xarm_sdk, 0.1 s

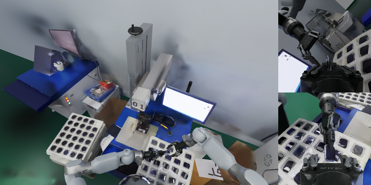R 398 -206 155, -13 63 -76, 98 21 1, 62. L 396 -182 150, 21 -96 -18, -62 1 -79, 11. Camera -40 -18 1295, 68 4 -73, 5 -100 -1
right.set_servo_cartesian([398.0, -205.7, 155.2, 179.3, -40.1, 102.4])
right.set_gripper_position(515)
left.set_servo_cartesian([396.4, -182.3, 149.7, -102.8, -36.1, -159.8])
left.set_gripper_position(92)

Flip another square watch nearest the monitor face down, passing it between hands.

right.set_servo_cartesian([398.0, -205.8, 155.2, 179.4, -40.2, 102.3])
right.set_gripper_position(522)
left.set_servo_cartesian([393.5, -183.2, 150.9, -111.9, -61.8, -148.3])
left.set_gripper_position(0)
